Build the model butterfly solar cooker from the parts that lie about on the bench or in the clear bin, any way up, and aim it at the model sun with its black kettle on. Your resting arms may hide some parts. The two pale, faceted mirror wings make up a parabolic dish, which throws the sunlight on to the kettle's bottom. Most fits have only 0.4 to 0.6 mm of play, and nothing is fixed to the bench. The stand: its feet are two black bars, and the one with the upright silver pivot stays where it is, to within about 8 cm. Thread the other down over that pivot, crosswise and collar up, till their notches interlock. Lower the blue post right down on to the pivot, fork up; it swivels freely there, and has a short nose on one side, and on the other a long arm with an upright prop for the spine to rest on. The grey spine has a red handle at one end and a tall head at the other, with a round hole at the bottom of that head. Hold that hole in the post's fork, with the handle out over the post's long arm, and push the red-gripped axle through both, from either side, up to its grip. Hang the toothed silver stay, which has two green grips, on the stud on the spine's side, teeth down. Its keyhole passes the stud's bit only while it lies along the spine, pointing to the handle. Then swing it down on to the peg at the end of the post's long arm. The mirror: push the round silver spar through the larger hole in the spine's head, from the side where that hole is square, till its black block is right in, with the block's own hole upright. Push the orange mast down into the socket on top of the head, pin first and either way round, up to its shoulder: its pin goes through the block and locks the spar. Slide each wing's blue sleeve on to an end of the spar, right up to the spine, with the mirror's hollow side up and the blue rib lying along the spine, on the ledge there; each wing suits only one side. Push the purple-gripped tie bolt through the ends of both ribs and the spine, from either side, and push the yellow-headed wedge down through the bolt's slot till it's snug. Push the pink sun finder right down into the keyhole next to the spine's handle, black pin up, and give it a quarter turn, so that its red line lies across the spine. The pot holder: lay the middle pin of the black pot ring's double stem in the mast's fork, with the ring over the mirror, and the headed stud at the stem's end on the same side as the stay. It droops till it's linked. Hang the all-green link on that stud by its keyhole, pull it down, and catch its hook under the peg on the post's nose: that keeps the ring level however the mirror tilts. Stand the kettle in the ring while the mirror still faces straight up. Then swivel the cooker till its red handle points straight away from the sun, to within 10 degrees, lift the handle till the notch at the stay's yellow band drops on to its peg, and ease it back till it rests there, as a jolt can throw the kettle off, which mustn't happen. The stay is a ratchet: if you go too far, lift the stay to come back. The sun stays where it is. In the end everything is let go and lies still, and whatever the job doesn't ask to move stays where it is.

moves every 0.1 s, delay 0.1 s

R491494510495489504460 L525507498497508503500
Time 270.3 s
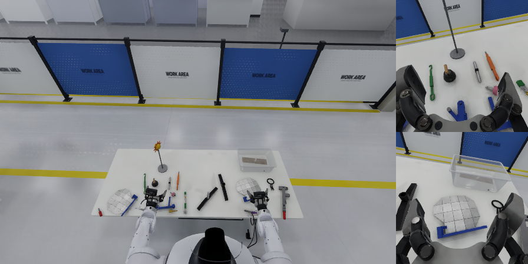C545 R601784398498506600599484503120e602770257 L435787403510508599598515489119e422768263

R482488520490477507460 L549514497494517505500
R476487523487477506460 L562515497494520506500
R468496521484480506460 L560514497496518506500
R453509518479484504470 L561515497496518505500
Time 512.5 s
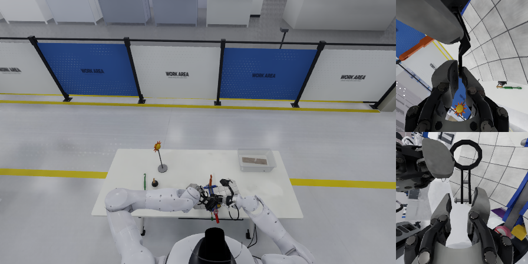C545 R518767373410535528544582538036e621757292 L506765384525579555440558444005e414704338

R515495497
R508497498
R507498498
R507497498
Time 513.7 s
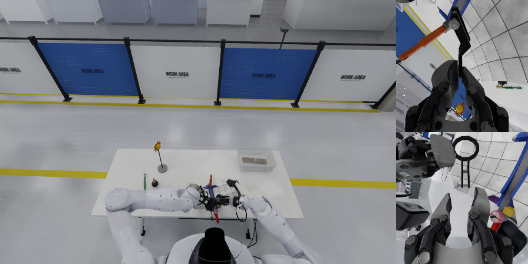C545 R526764370411535528544581538036e627753287 L506765384525579555441558444005e414704338

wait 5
R514488511509500497500 L508503499496492490496
R528476523518499493500 L515506498492485480496
R536469531521500491500 L517507498489483477496
R536470531520501491500 L516506499488483477496
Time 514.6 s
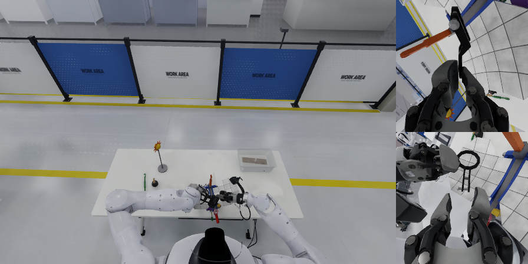C545 R533758375412535532548571551036e629749288 L510766384532578554460562433005e413707337

R533473527518501492500 L514502502487484477496
R529476524516500493500 L513500502486485477496
R521484518511500494500 L510496505485485477496
R515489513507501496500 L510495505484486477496
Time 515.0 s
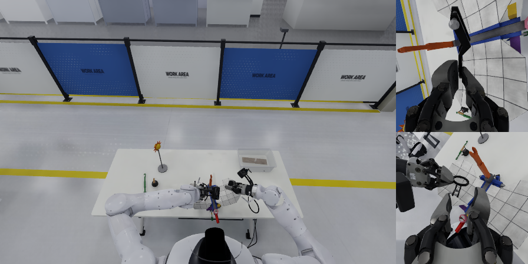C545 R545748385416536541555552566036e633744290 L516766384546575547497554416005e411714335

R507495507504500498500 L507492507483488477496e493520490
R503498504 L507492507483489477496e493521489
L505492509481490478496
L504492508480491478496
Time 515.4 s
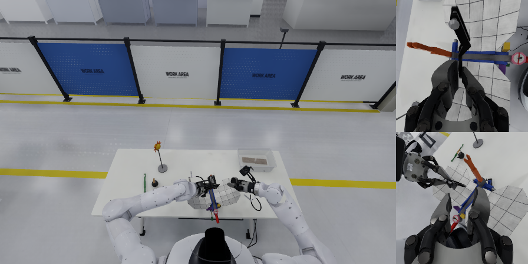C545 R548746387417536543556547569036e634742291 L520763386563568538526528407005e408721332

L503490510480493478496
L502491509479494478496
L501491510478496479496
L500492510478497480496
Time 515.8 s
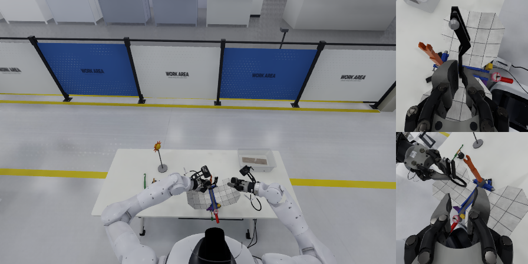C545 R548746387417536543556547569036e633742291 L522758389579556524536489408005e407725329

L501493510477499480496
L501494508476501480496
L500496509477502483496
L500497509478502484496e518518506
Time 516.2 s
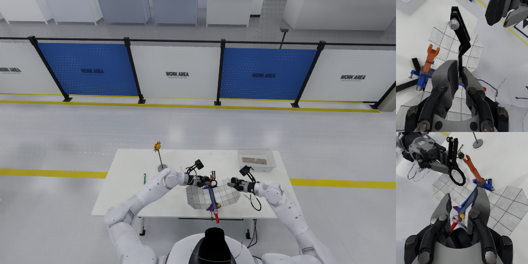C545 R548746387417536543556547569036e633742291 L522755392593537508527449418005e410730330

L501497507480503486496e520517506
L501499505481504487496
L501501506486503491496
L500504507489502494496
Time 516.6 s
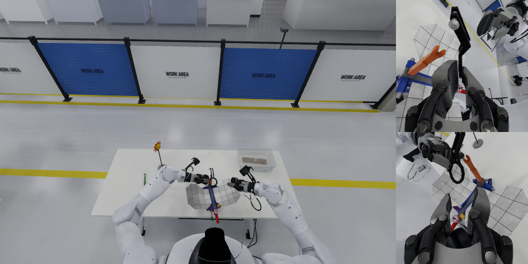C545 R548746387417537543556547569036e633742291 L521753395598520495512425435005e417735332

L499507505493502496496
L499511506497501498496
L500511503
L502509500
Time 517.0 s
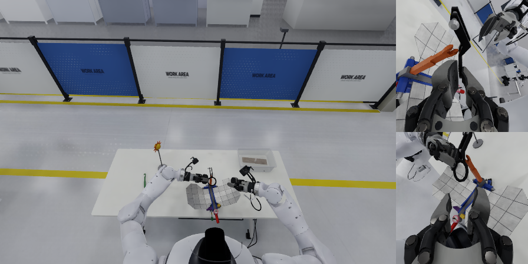C545 R548746387417537543556547569036e633742291 L520756397598516492508420441005e422736334

L502505498
L502503498
L502501498
L502501498
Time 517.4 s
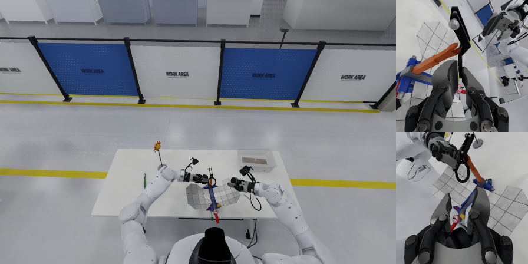C545 R548746387417537543556547569036e633742291 L520758397598515492508420441005e422737334

L502501498
L502501498
L501501499
L501500499
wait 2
L500502499
L501505499501499499496
L501507500
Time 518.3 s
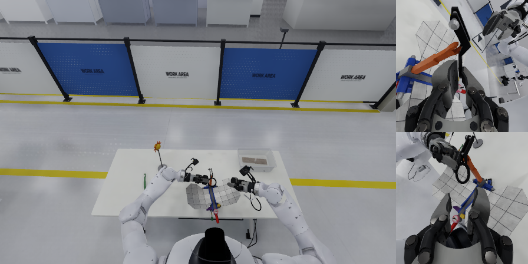C545 R548746387417537543556547569036e633742291 L521759397599515492507420441005e423737334

L499508499
L499506501
L500507501
L500508501
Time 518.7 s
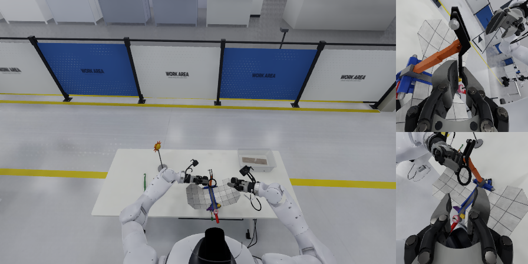C545 R548746387417537543556547569036e633742291 L521761397599514493507420441005e423738333

L500506501
L499505501
L500504500
L500504500
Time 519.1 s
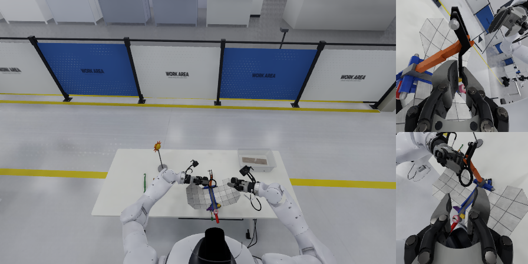C545 R548746387417537543556547569036e633742291 L521763397599514493507420441005e424739333

hold
hold
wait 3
L499501500500500501514
L499501500500500501510
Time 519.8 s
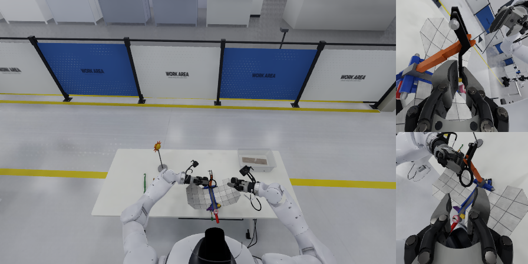C545 R548746387417537543556547569036e633742291 L521764397599514493507420440005e424739333

L499500500500500500507
hold
hold
hold
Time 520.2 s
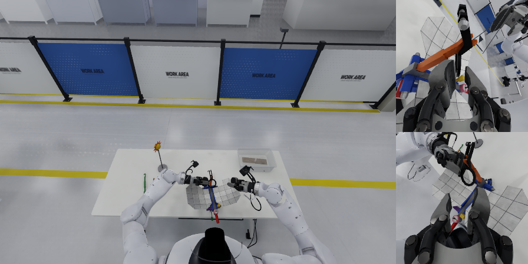C545 R548746387417537543556547569036e633742291 L521764397599515493508420441014e423739333

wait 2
L491498501
L481496501
L478496503
L480497502
L473500516492491504514
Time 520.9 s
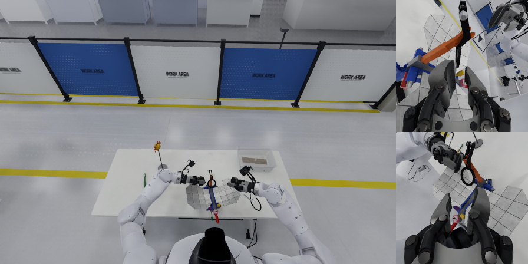C545 R548746387417537543556547569036e633742291 L514763397599515492507420441014e420738332

L464504530484481508514
L464504532483478508510e478496487
L469503528483478507500e481498487
L472505524482478505500
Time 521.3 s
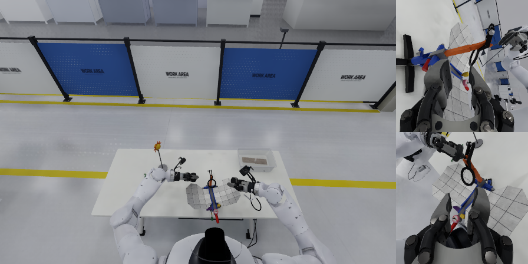C545 R548746387417537543556547569036e633742291 L502765408596525513528411464028e413736328

L473505522483477504500
L473506521483477503500
L472506519483478501500
L471507519483477500500
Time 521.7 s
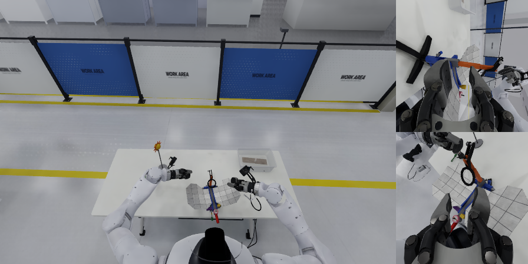C545 R548746387417537543556547569036e633742291 L491767418586537536540408500028e407735324

L471508519483476499500
L471508517483477497500
L470508516483477496500
L469509515484476495500e502513492
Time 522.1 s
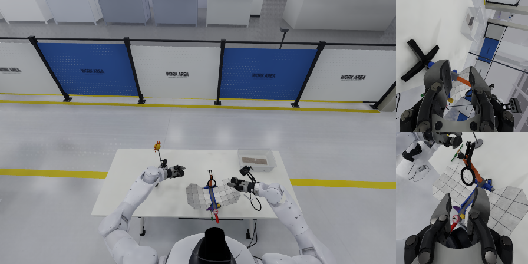C545 R548746387417537543556547569036e633742291 L479771426571547552531412537028e404736321

L469510514485477494500e504516492
L471512512485477491500
L470512512485476491500
L468514510485476490500
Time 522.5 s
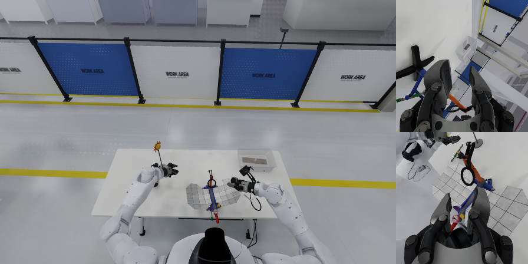C545 R548746387417537543556547569036e633742291 L465775432556555563506422563028e406741318

L469514509486476489500
L468516507486476489500
L469517505487476488500e506509497
L469518503487476488500e505507497
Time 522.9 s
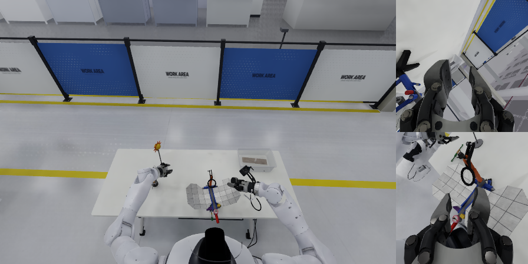C545 R548746387417537543556547569036e633742291 L452780436541561568471438573028e409747316

L466520501487476489500
L467519500488476488500
L469521499489475488500
L469522497489475488500
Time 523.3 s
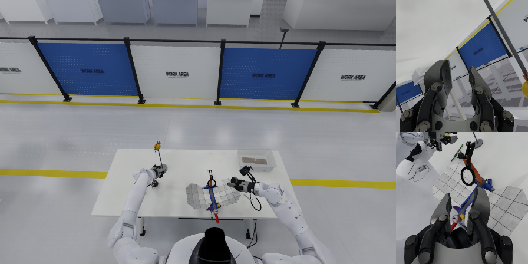C545 R548746387417537543556547569036e633742291 L438788437527568568437459566028e411750315

L470523495489475488500
L469524493490474489500
L471525491490474489500
L472527489490474490500
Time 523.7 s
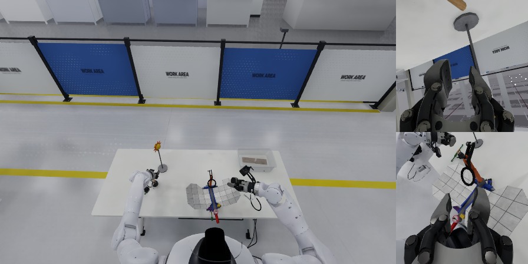C545 R548746387417537543556547569036e633742291 L424796435513575565411479541028e415754315

L472527488491474490500
L473529486491474491500
L472531484491473492500
L473532483492476494500
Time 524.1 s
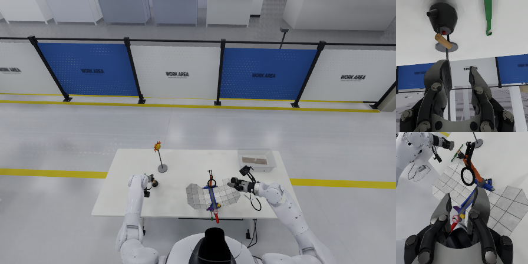C545 R548746387417537543556547569036e633742291 L411807431499582558400495506028e419756315

L473532482493480496500e512505502
L479526484495487497500e509505501
L487521488497492497500
L493511494498496499500
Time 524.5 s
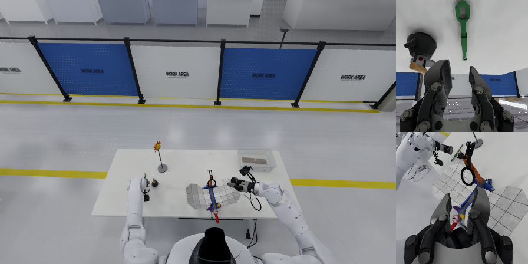C545 R548746387417537543556547569036e633742291 L401817425490586550402499482028e422758315

L499505497
hold
hold
hold
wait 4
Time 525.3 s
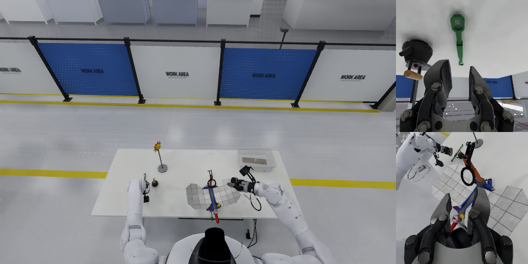C545 R548746387417537543556547569036e633742291 L400820423489587548402500479028e423758315

L500509504
L500519506
L501523505500500500500
L501521504
L500516503
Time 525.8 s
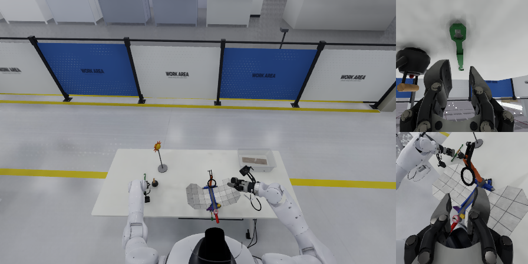C545 R548746387417537543556547569036e633742291 L400826426489587549402500479028e424756318

L500512502
L500508502
L501505501
L501503500500500500472
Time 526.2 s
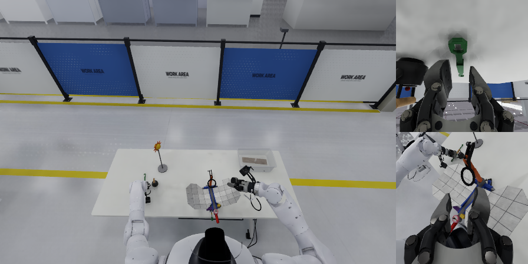C545 R548746387417537543556547569036e633742291 L400830427489587549402500479028e426755321

L500502500500500500472
L500501499500500500484
L500501499500501500491
L500502499500501500491
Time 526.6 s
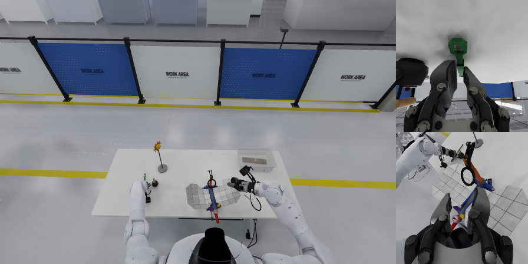C545 R548746387417537543556547569036e633742291 L400830427489586549402500479009e426755321

L499501499500500500491
L499491498
L499481498
L499476502
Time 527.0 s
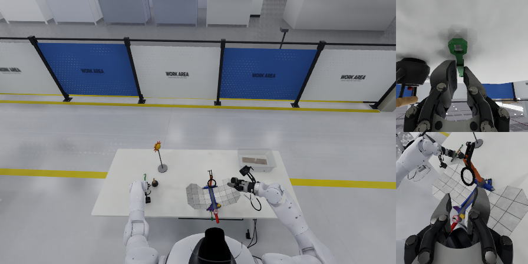C545 R548746387417537543556547569036e633742291 L400828426489587548402500479009e425755320

L498479502
L499485501
L499489501
L499494501
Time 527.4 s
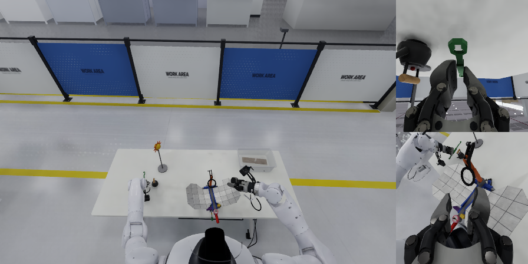C545 R548746387417537543556547569036e633742291 L400821427489587549402500479009e424756319

L499497501
hold
hold
L505490506506511503491
L512481512511522507491
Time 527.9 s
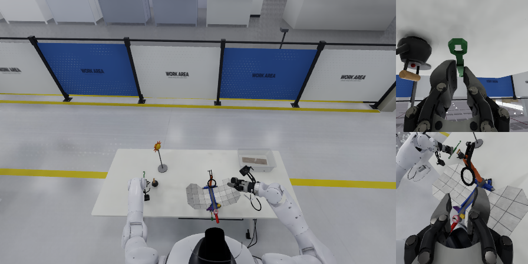C545 R548746387417537543556547569036e633742291 L401820427490586551402499482009e423756318

L513480510513526510491
L513482509513527511491
L512484506512526513491
L512484505512525514491
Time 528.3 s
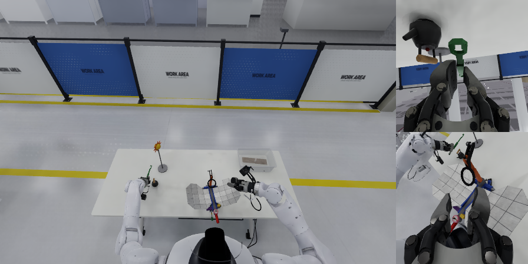C545 R548746387417537543556547569036e633742291 L407811432502574568402486518009e417757311

L514485505512524515491
L514486504512523516491e488497491
L516486503512523518491e489496492
L517486502512523518491
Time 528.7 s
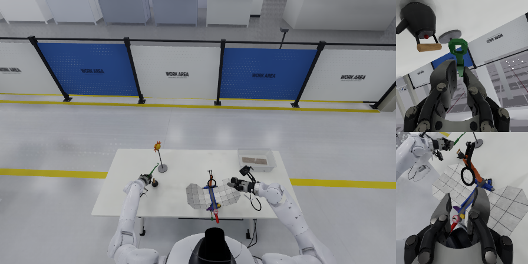C545 R548746387417537543556547569036e633742291 L412804435512561578419460544009e411756307

L518486501511522519491
L518486501511521519491
L520485501512521520491
L520485500512520521491
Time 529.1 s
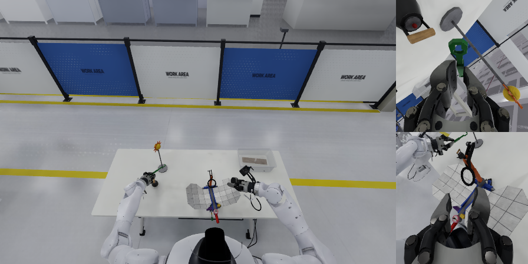C545 R548746387417537543556547569036e633742291 L420798435522551583450433555009e406752305

L522485499512520521491
L524485499512520521491
L524485498512519522491
L525485497513519522491
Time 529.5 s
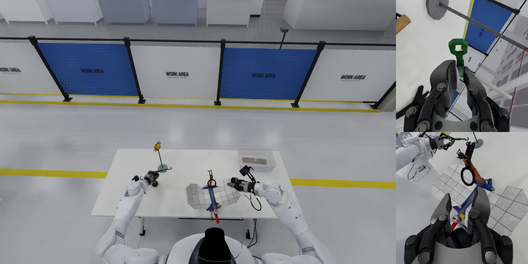C545 R548746387417537543556547569036e633742291 L428792435531544584489414550009e402748305

L527485495513519521491
L528486495512519521491e496494501
L529486494512519522491e497495501
L530485494513518521491
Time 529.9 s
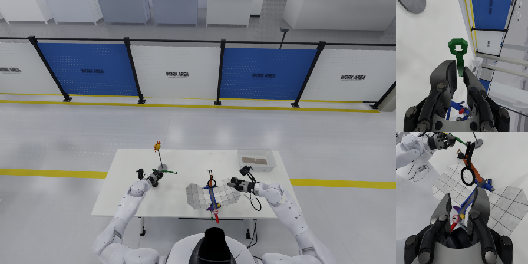C545 R548746387417537543556547569036e633742291 L439787433541540582528409530009e399744305

L532486493513518521491
L533487492513519521491
L534486491513520521491
L534486491513520520491
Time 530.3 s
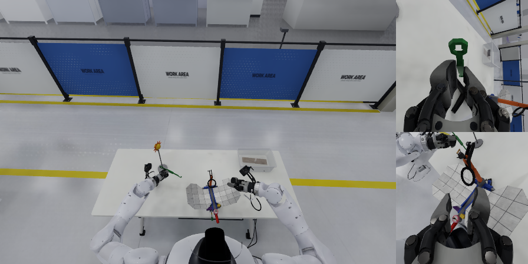C545 R548746387417537543556547569036e633742291 L451782430550538578559419501009e398741307

L535486491514520520491
L536487490514520519491
L538487489513521518491
L539487489513522518491
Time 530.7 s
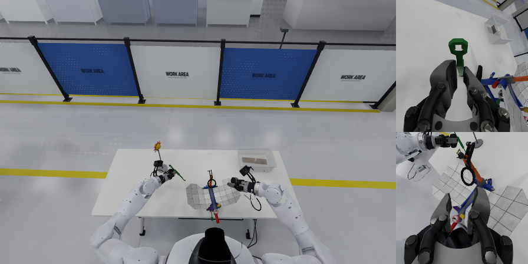C545 R548746387417537543556547569036e633742291 L465777425561539569575442467009e398738310

L541486490514523517491
L543486489514523516491
L543487488514523514491e512501517
L544486488513525513491e515501519
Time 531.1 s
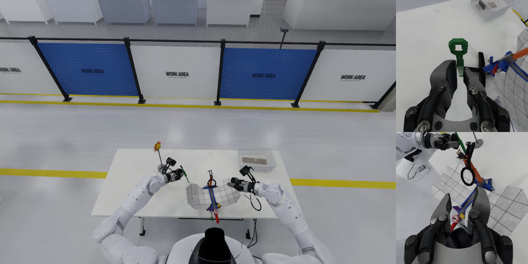C545 R548746387417537543556547569036e633742291 L481773420572542555569471434009e400736316

L544487489513525512491
L543485491514525511491
L544488489513526509491
L544488490512526508491
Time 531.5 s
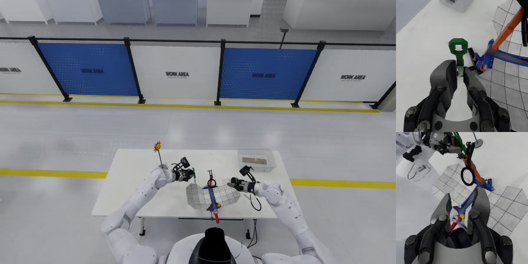C545 R548746387417537543556547569036e633742291 L498768414581546535542496409009e407735324

L539490493509520506491
L535491496507514504491
L523496499504508502491
L515498501502503501491
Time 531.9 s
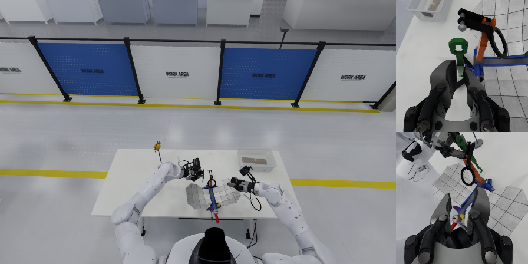C545 R548746387417537543556547569036e633742291 L512765411585549519517509402009e416733332

L506500502
L503500501
hold
hold
